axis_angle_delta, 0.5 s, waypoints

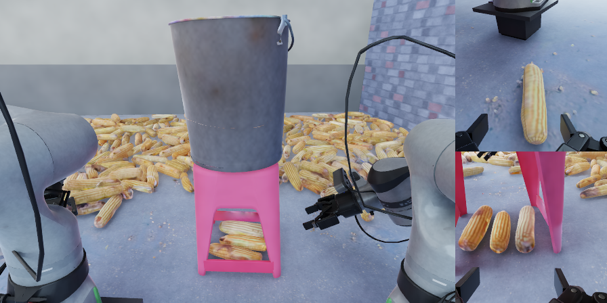R 422 -204 102, 21 82 -53, 97 -25 -1, 88. L 334 564 83, -74 -39 -55, -46 89 -1, 88. Camera -415 4 617, 94 4 -33, 4 -100 0

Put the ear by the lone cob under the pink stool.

right position: 0.0 0.0 0.0
left position: -0.5 1.1 -0.4; rotation: -0.09 0.98 0.17 1.6; gripper: 8.8
